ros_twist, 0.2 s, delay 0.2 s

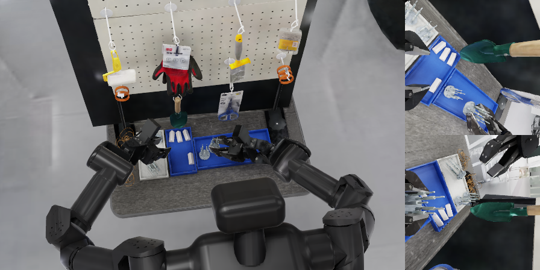R 523 -15 125, 46 77 -45, 86 -51 2, 30. L 526 172 170, 42 -57 -70, -81 -59 -1, 44. Camera -262 144 1761, 45 -6 -89, -14 -99 0

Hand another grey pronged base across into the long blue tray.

right_twist: {linear: {x: 0.031, y: -0.036, z: -0.011}, angular: {x: -0.02, y: 0.01, z: -0.62}}
right_gripper: {position: 0.000}
left_twist: {linear: {x: 0.080, y: 0.092, z: -0.044}, angular: {x: 0.01, y: -0.01, z: 0.55}}
left_gripper: {position: 0.043}
